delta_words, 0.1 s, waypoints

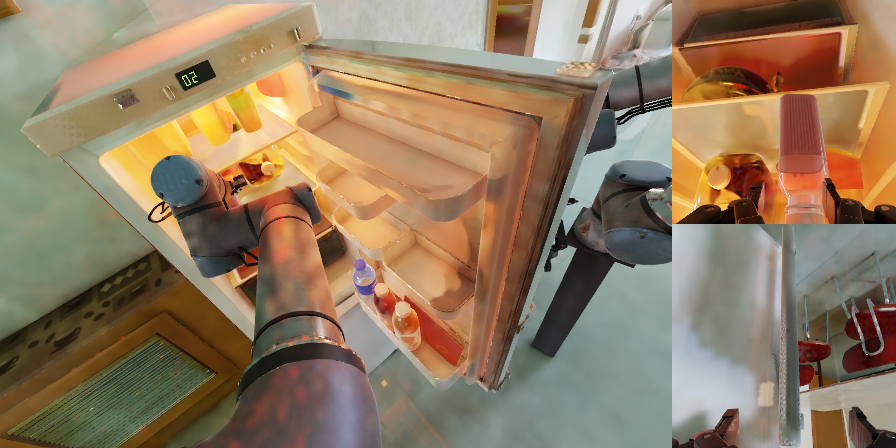R 234 568 363, -24 50 -83, 96 0 -28, 88. L -388 397 582, -31 62 72, -92 0 -40, 50. Camera 808, -18 68 71, 97 25 0

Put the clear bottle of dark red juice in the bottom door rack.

R right 0 tipaway 0 close 1 L left 8 up 14 near 2 tipaway 1 ccw 3 close 1
